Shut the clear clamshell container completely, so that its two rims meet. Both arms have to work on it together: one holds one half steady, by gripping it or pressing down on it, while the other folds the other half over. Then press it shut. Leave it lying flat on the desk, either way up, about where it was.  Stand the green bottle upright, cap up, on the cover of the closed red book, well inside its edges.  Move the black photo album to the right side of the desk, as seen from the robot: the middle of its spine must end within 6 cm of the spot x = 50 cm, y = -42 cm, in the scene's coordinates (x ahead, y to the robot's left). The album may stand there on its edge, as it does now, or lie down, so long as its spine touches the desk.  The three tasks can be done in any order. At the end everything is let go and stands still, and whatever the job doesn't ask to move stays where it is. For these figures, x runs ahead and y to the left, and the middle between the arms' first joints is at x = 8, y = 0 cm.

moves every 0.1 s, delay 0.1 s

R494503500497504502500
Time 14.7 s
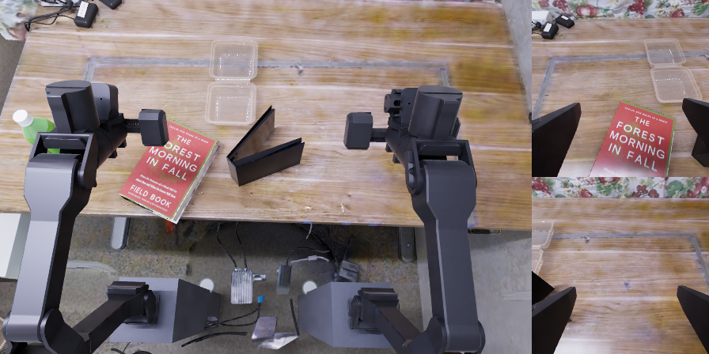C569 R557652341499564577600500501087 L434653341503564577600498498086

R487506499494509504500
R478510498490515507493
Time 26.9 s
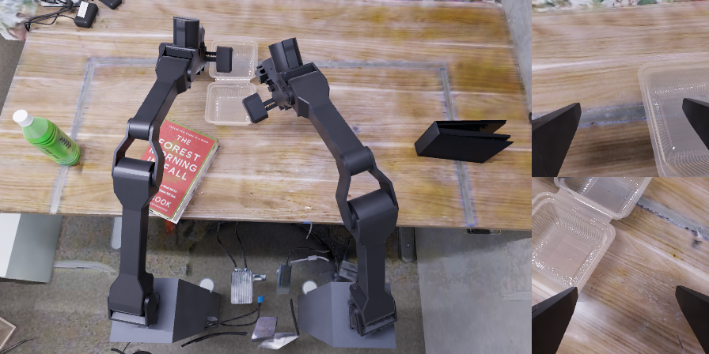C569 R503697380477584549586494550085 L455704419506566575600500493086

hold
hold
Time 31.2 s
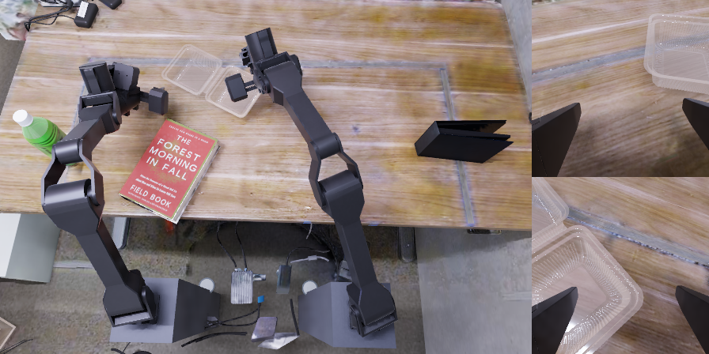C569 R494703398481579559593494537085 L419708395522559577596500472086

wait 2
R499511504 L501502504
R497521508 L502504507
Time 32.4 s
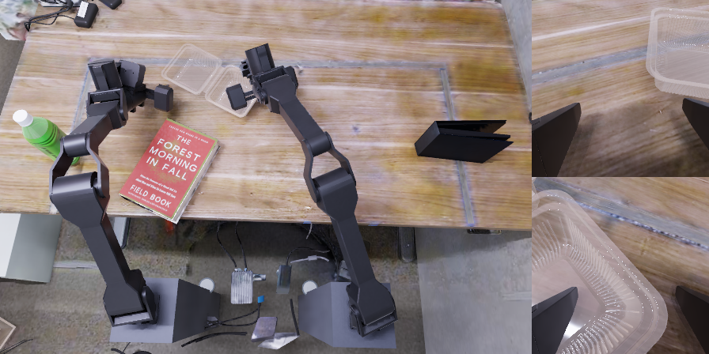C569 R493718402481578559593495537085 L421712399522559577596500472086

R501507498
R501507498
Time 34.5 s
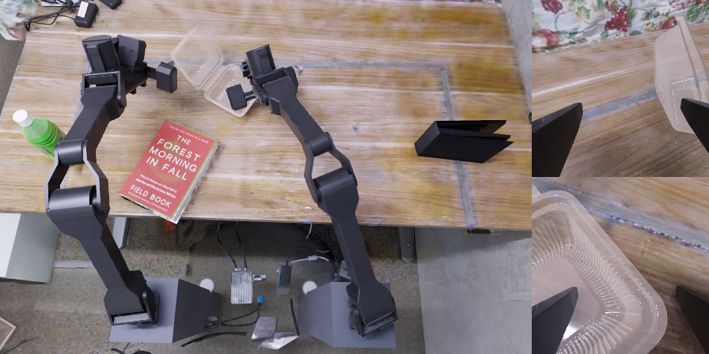C569 R492718402480577560593495537085 L431687401530551581594499466080

R501509498 L506476523493504503500
R501509498 L508486532500503501500
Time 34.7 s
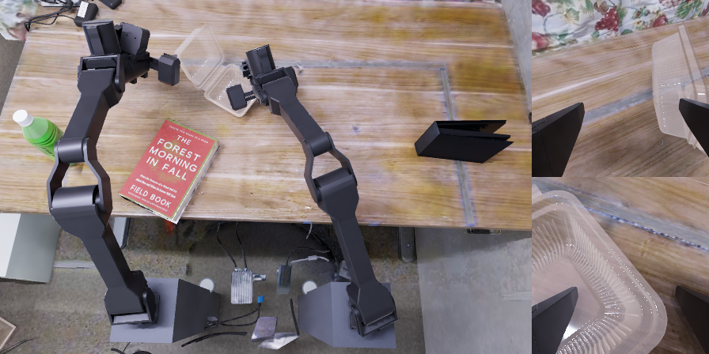C569 R492718402480577560593495537085 L434682401531555578593499463080

R501509497 L513495531505502498500
R501510497 L515500518504502499500
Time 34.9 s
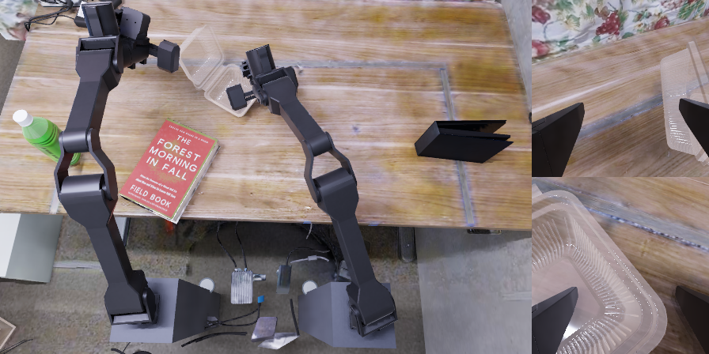C569 R492718402480577560593495537085 L435679409532556577592500461080

R501510497 L513497505500502500500
R501509497 L517494495497504501496
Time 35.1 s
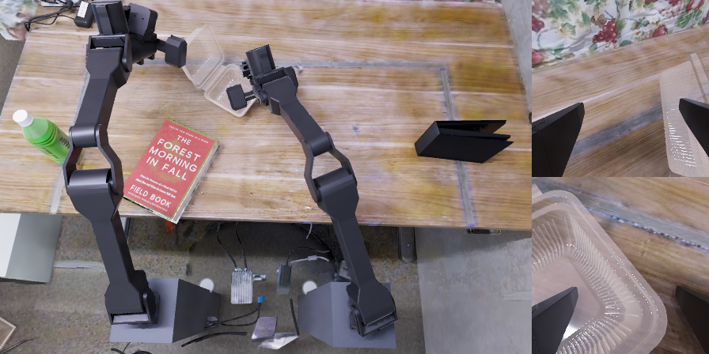C569 R492718402480577560593495537085 L438680412534553577592499461080

R501510497 L522493491497505502500
R501509497 L530494486495506503487
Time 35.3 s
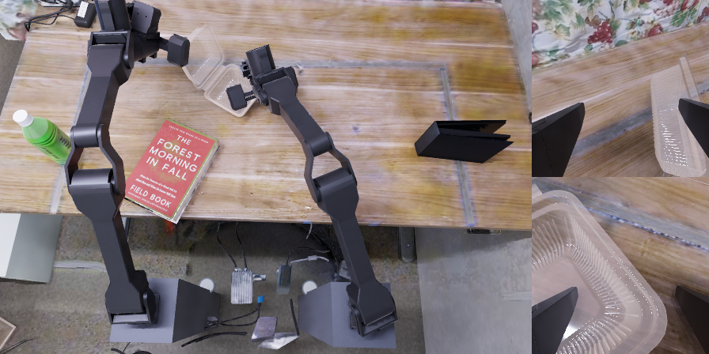C569 R492718402480577560593495537085 L441678411535555575591499458076

R501509497 L535496483493506504494
R501510497 L536498481492504503487
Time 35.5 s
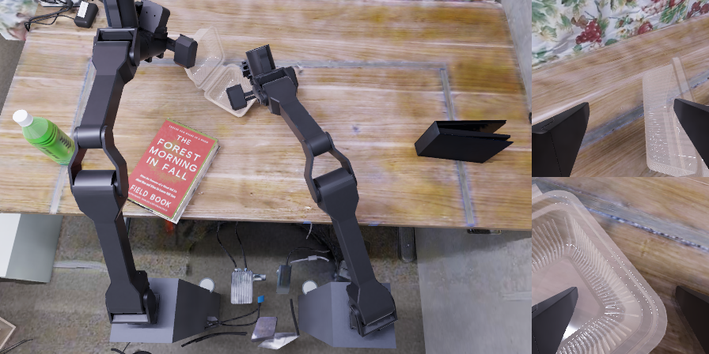C569 R492718402480577560593495537085 L447676409537559572589500454066

R501509497 L535501481493501503500
R501509497 L532505483496500502487
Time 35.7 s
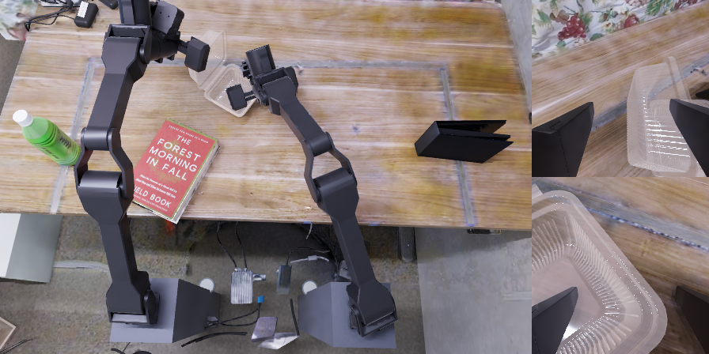C569 R492718402480577560593495537085 L455676405538563568587499451058

R501510497 L528506485
R501509497 L516505491499500500495
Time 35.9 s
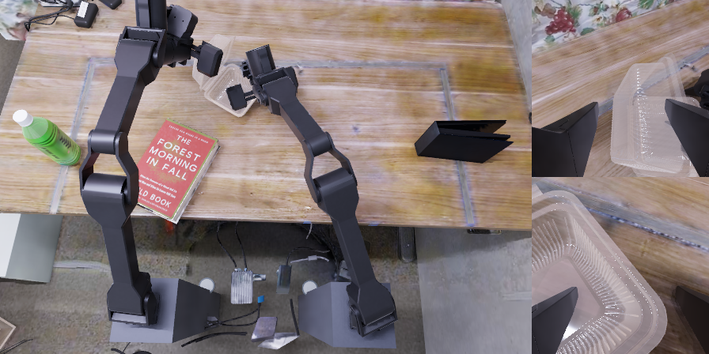C569 R492718402480577560593495537085 L461677401537565566588500452050

R501508498 L504503497499500500505
R501510497
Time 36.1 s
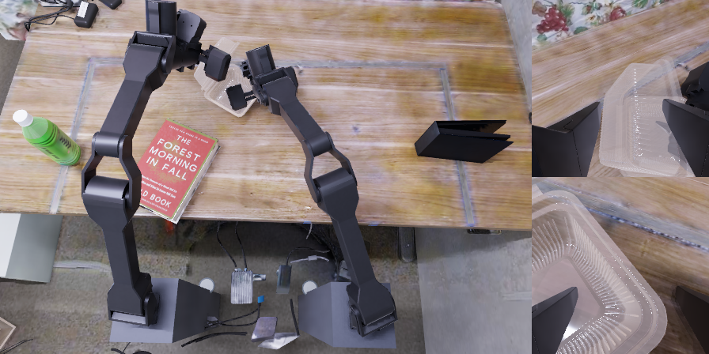C569 R492718402480577560593495537085 L464678400537566566588499452052

R501509498
R501510497
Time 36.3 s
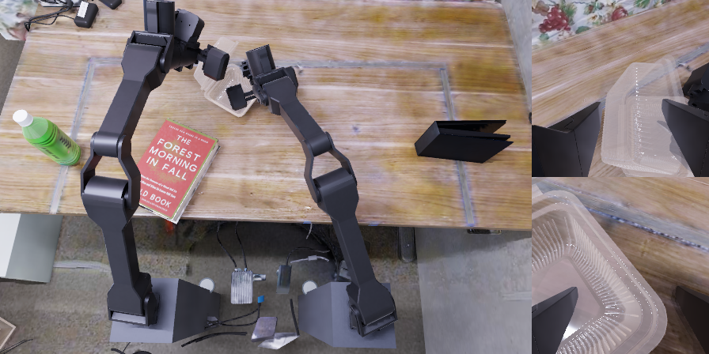C569 R492718402480577560593495537085 L463677400536566566588499452051

R501509497
R501510497
R501510497
R501510497
R501510497
R501503498
R500495500
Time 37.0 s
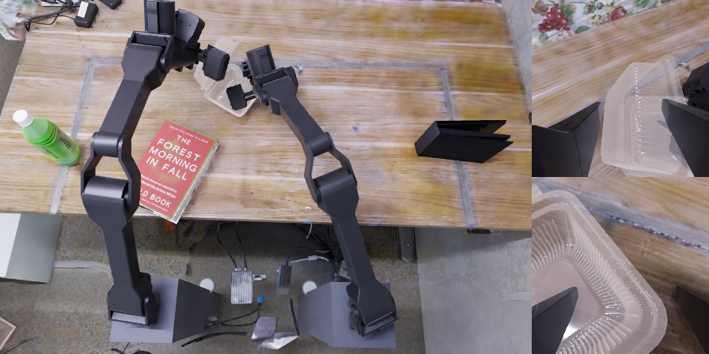C569 R492718402480577560593495537085 L464677400537566566588499452051

R501488499
R503480499
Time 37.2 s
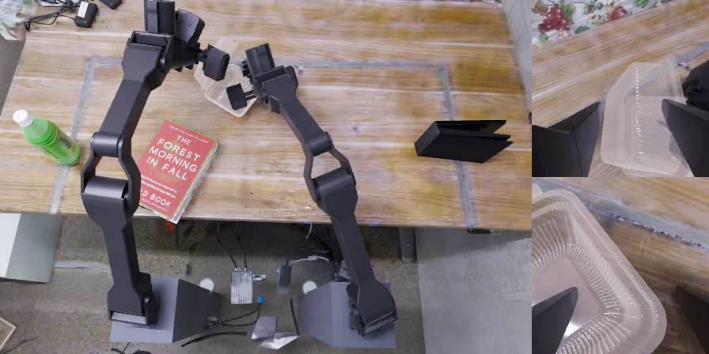C569 R493718401481579558593495537085 L464677400537566566588499452051

R506472497
R507465496501500501500
